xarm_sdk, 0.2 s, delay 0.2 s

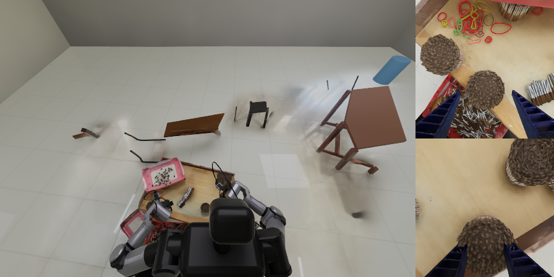R 364 -78 51, 20 20 -96, 69 -72 0, 48. L 284 377 83, 35 20 -91, 50 -87 0, 83. Camera -54 62 1333, 62 -1 -79, -1 -100 1
right.set_servo_cartesian([364.0, -77.7, 50.5, -179.8, -16.5, 43.6])
right.set_gripper_position(398)
left.set_servo_cartesian([283.7, 377.5, 83.0, -180.0, -24.0, 29.8])
left.set_gripper_position(681)

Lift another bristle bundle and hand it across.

right.set_servo_cartesian([395.2, -89.0, 73.7, -180.1, -16.9, 36.0])
right.set_gripper_position(301)
left.set_gripper_position(689)
